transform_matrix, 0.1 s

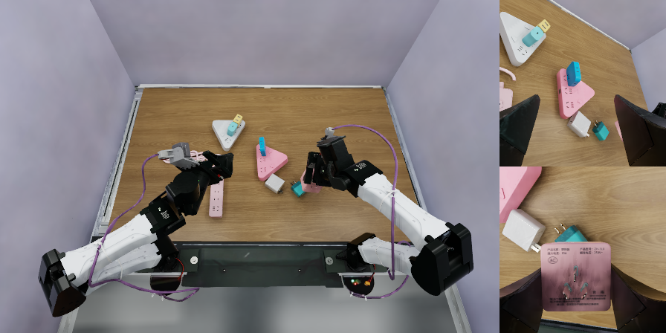R 248 -178 115, 56 16 -82, -3 -98 -21, 59. L 253 129 236, 96 -24 -12, -11 -76 64, 82. Camera -155 34 940, 48 0 -88, 0 -100 0
right matrix: 0.830 -0.035 0.557 0.248 -0.145 -0.977 0.156 -0.178 0.539 -0.210 -0.816 0.115; gripper: 0.059
left matrix: 0.245 -0.108 0.963 0.253 0.602 -0.762 -0.239 0.129 0.760 0.638 -0.121 0.236; gripper: 0.082

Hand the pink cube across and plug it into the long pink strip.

right matrix: 0.889 -0.124 0.441 0.243 -0.244 -0.943 0.225 -0.160 0.388 -0.308 -0.869 0.131; gripper: 0.019
left matrix: 0.252 -0.138 0.958 0.234 0.731 -0.622 -0.281 0.098 0.634 0.771 -0.056 0.234
